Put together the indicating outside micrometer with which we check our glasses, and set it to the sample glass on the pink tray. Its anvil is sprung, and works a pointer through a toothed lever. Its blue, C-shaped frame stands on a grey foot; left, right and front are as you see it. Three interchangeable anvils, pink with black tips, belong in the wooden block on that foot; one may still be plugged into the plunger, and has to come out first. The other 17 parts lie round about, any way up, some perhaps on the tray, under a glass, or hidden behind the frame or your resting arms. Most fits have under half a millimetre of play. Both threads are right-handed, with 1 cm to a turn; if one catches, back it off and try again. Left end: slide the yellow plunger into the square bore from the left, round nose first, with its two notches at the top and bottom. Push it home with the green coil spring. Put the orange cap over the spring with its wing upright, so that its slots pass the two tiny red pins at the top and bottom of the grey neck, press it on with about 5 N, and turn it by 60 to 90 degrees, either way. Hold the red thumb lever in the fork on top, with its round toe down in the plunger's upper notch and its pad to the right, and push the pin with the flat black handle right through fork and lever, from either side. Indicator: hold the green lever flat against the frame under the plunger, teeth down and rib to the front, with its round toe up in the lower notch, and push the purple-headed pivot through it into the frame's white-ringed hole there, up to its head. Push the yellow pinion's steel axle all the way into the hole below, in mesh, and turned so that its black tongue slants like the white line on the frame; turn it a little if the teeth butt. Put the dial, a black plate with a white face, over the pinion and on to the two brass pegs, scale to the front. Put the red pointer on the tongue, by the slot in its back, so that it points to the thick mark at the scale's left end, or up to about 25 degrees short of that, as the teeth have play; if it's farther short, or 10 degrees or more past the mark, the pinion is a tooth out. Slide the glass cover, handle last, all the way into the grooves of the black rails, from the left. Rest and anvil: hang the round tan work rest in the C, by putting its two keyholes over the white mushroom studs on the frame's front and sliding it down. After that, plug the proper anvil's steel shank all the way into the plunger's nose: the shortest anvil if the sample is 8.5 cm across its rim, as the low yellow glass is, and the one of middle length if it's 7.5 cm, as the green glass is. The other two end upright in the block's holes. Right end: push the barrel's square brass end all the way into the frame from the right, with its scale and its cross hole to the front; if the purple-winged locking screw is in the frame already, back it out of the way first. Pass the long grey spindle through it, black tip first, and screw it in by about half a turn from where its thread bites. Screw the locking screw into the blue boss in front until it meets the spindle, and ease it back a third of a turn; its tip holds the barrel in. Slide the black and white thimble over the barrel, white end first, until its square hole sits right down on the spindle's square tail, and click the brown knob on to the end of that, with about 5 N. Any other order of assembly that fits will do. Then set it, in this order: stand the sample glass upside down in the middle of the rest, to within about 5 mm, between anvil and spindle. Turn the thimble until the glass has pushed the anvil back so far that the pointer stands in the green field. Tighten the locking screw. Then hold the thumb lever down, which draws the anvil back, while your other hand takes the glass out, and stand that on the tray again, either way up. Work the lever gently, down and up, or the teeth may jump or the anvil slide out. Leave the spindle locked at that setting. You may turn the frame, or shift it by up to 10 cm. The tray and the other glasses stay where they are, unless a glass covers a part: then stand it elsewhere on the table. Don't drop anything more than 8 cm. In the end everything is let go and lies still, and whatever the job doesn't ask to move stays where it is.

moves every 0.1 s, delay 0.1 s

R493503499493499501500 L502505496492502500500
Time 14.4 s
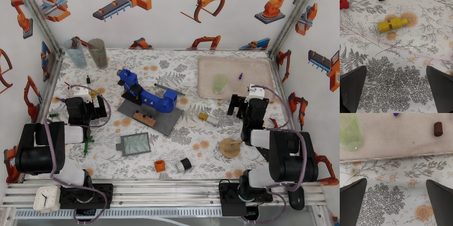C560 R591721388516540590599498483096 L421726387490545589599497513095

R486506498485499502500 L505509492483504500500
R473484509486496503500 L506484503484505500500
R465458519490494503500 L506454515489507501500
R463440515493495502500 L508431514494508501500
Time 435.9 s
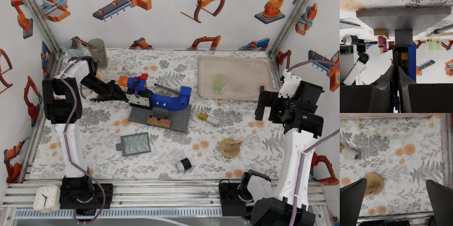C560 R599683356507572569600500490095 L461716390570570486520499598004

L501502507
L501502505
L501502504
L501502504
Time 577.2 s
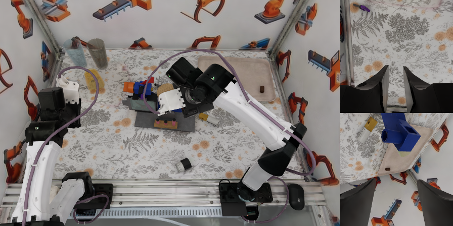C560 R532669366499587548464454582067 L419688354489570571599512503022

R466509502501475481500 L482473499503496488500
R466508502501475481500 L496477501506503495500
R465508501502475481500 L507480502508507500500
R464508500502474481500 L504477503509506503500
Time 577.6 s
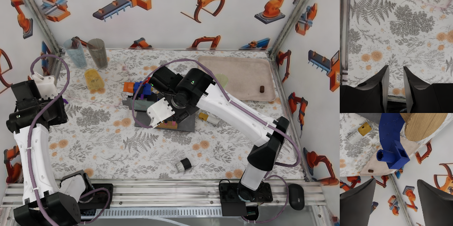C560 R521672366500588548440462570067 L411687353494577564599496515022

R464511497502474480500 L500476504510505505500
R463511496502474481500 L498476505510504506500
R462513494503474481500 L498475506510503506500
R461515493503474482500 L497477505510502505500
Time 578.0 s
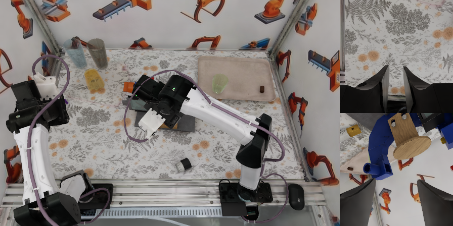C560 R509676364501588548420472553067 L412687353496577564599495512022

R461519493504475483500 L497482504508502504500
R460523494504476484500 L498490504505501503500
R467519497504480487500 L497496504503500502500
R471526499504483488500 L497498504
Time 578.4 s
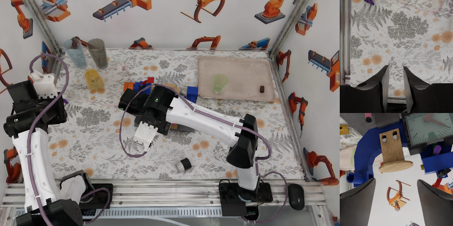C560 R498682361501587548407484532067 L412682353495572569600498509022

R475533501503484489500 L498498504
R475542502503484488500 L498499503
R479540501502487488500 L499500502
R485542504503490491500
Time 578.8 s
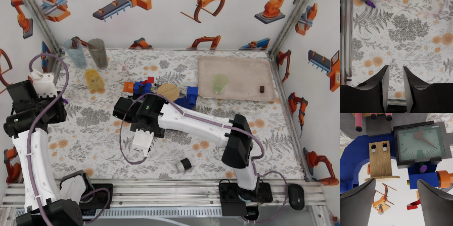C560 R492691361501587549402491519067 L412681354495571570600498509022

R493544507503493493500
R499547509503494494500 L500502499
R498537510503495496500 L499502498
R500530511504496498500 L499503498
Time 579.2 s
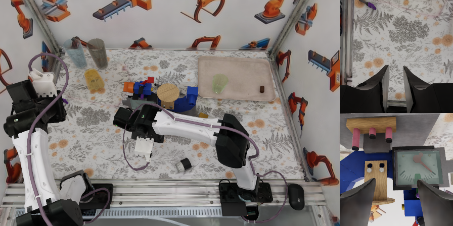C560 R491706361503587549401497511067 L412681354494570571600499509022

R503526511504498498500 L500503498
R507525510503499498500 L500503499
R507519509503499498500 L500503499
R505514508503499498500 L499503499
